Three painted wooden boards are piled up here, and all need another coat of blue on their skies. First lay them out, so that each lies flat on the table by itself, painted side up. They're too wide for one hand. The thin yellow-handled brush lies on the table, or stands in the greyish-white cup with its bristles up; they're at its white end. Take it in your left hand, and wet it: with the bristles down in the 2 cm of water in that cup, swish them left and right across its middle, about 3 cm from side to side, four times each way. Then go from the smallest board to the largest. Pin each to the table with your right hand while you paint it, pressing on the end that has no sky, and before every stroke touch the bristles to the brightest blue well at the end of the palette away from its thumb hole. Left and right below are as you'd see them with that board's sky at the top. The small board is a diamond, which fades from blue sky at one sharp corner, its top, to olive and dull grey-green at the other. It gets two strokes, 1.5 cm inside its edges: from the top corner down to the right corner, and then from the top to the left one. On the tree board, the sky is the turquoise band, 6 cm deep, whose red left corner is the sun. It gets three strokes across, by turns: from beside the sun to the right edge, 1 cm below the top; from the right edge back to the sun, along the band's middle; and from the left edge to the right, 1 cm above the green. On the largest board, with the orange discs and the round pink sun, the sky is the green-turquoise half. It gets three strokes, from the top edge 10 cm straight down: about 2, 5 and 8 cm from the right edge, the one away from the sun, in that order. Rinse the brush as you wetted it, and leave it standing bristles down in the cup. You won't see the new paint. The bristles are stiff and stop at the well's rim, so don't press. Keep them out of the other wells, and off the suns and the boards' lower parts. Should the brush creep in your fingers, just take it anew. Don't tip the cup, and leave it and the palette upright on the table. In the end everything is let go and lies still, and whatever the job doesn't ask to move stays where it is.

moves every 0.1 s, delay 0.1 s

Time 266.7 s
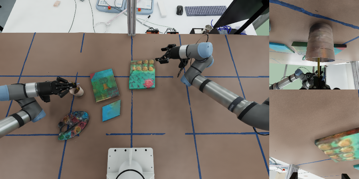C570 R547682379435567537450500413087 L420675317586540530465503594004

L498501500500500528496
L498501500499500523496
L498500499499500516496
L498500499499500509496
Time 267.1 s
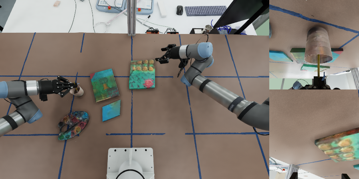C570 R547682379435567537450500413087 L420676318577555531465497594004

L498499499500500505496
hold
hold
hold
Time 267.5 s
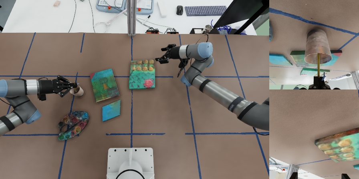C570 R547682379435567537450500413087 L420676317574560530466495594004

hold
hold
hold
hold
